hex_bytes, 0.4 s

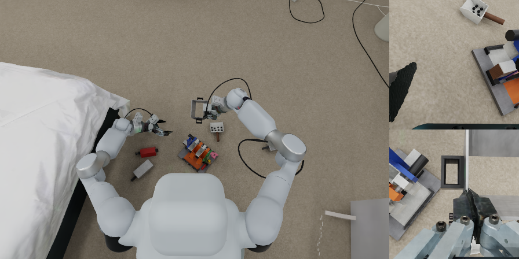R 54 1253 527, -51 86 2, 5 0 100, 3. L -155 1351 507, 81 54 21, 44 -35 -83, 101. Camera 1495, 0 94 34, 100 0 0

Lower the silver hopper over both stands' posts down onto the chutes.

8486506D88F57F065FFFF8007FE7FE7F88017FB000
